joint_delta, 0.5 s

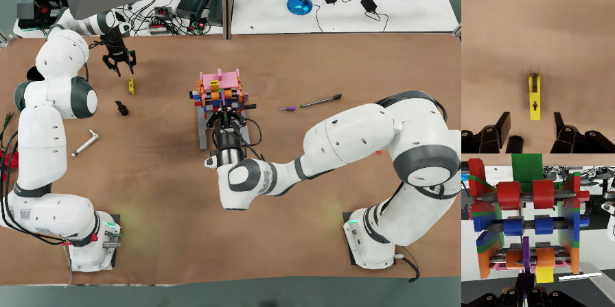R joints 38 19 45 -125 -112 88 -42, 353 22 343, 99 10 3, -10 99 2, 9. L joints -6 58 3 -55 -6 93 -13, 693 476 87, -31 -7 -95, 22 -98 0, 51. Camera -177 3 1172, 39 0 -92, -1 -100 0

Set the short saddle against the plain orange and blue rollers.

R498516495512490502509492 L500500500500500500500501
